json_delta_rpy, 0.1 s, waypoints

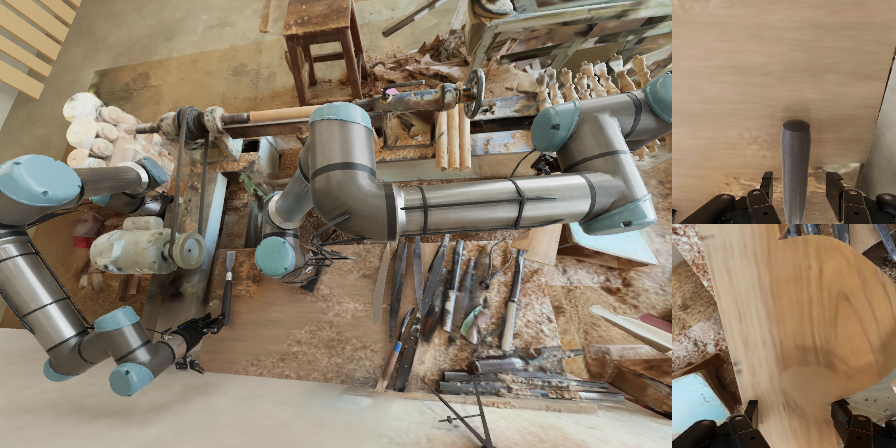R 436 -1018 226, 5 -1 -100, 23 97 0, 66. L -263 -196 73, 35 14 -93, -39 92 0, 50. Camera 8 -715 900, 20 27 -94, 36 -92 -18

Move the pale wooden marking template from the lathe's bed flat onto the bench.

{"right": {"position": {"x": -134.6, "y": 7.7, "z": 32.5}, "rotation": {"roll": -0.1, "pitch": 0.2, "yaw": -7.8}, "grip": 0.31}, "left": {"position": {"x": -0.3, "y": -0.2, "z": 1.0}, "rotation": {"roll": 0.0, "pitch": 0.1, "yaw": 0.1}}}
